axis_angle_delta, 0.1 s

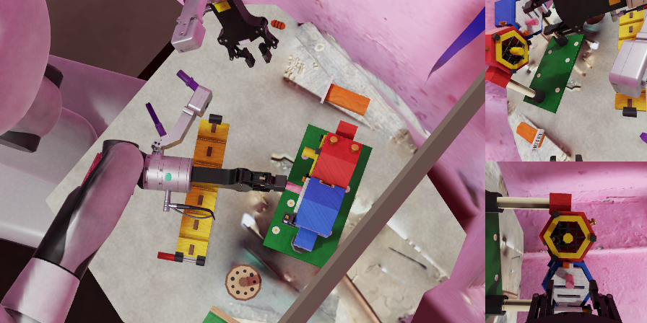R 458 -18 162, 98 20 2, -2 0 100, 47. L 364 193 110, 61 -40 -69, -80 -32 -51, 26. Camera 459 -202 1343, -5 17 -98, 96 29 0

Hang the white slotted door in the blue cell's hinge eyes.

right position: 0.4 0.6 -0.4; rotation: 0.13 0.26 -0.96 3.7; gripper: 5.4
left position: 0.0 0.0 0.0; rotation: -0.65 0.73 -0.22 0.1; gripper: 2.6
